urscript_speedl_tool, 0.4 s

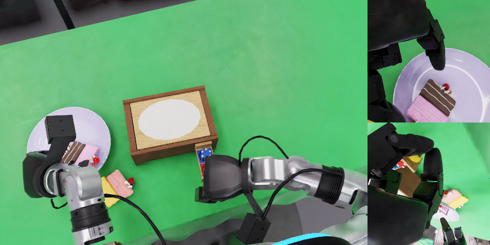R 71 694 132, -4 100 5, -99 -3 -17, 0, tips 17 80 126, 16 87 122, -32 41 64. L -263 694 216, 23 86 46, 96 -11 -26, 76, tips -2 -40 124, -2 -130 133, -39 -44 57. Camera 771, 0 92 40, 100 0 0

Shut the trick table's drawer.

speedl(in_tool([-0.070, 0.003, 0.024, -0.01, -0.11, -0.04]), a=5) # right
rq_move(255) # right
set_thumb([0.000, 0.000, 0.000]) # right
set_index([0.000, 0.000, 0.000]) # right
set_middle([0.000, 0.000, 0.000]) # right
speedl(in_tool([0.000, 0.000, 0.000, 0.00, 0.00, 0.00]), a=5) # left
rq_move(34) # left
set_thumb([0.000, 0.000, 0.000]) # left
set_index([0.000, 0.000, 0.000]) # left
set_middle([0.000, 0.000, 0.000]) # left
